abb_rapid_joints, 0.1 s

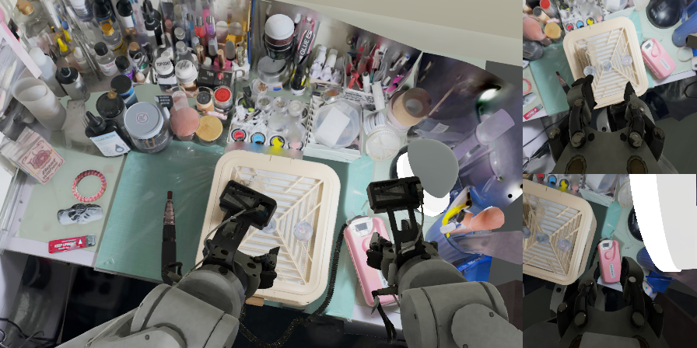R joints -57 -38 42 -125 -45 41 66, 399 -164 155, 54 16 -83, 28 -96 0, 37. L joints 69 -69 -40 -127 82 39 -82, 354 34 178, 58 -22 -79, -31 -95 4, 50. Camera 197 3 1027, 30 4 -95, 14 -99 0
T_ROB_R: MoveAbsJ [-57.0,-38.3,41.6,-125.5,-45.4,40.9,66.0], vmax, fine, tool0;
T_ROB_R: g_MoveTo 36.7;
T_ROB_L: MoveAbsJ [68.7,-68.5,-40.0,-126.7,82.1,39.3,-81.6], vmax, fine, tool0;
T_ROB_L: g_MoveTo 49.6;

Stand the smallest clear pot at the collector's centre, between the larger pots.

Stop;
